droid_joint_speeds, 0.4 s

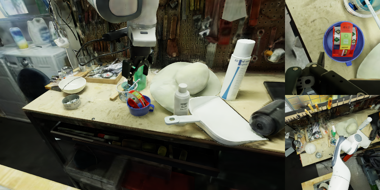R joints -52 20 7 -99 9 115 62, 471 -417 157, 9 18 -98, 92 -39 1, 88. Camera -13 -599 425, 79 27 -55, 28 -96 -8

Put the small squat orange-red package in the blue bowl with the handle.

[0.00, 0.00, 0.00, 0.00, 0.00, 0.00, 0.00, 0.00]
